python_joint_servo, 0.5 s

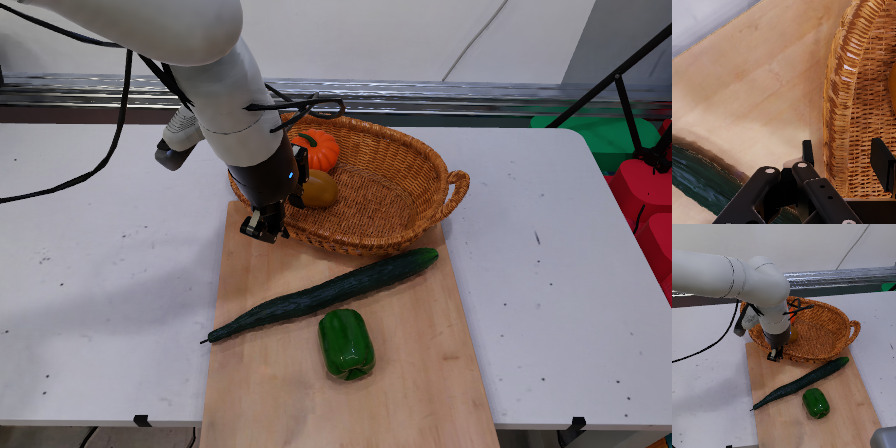R joints 76 84 112 -104 -27 -43 126, 511 72 113, 30 2 -95, 95 5 31, 46. Camera 149 -203 627, 57 31 -76, 49 -87 1
arm.servo_j([1.328, 1.468, 1.947, -1.813, -0.466, -0.756, 2.201])
arm.gripper.move(0.046)

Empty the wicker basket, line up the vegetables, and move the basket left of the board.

arm.servo_j([1.273, 1.485, 1.932, -1.816, -0.480, -0.703, 2.209])
arm.gripper.move(0.044)
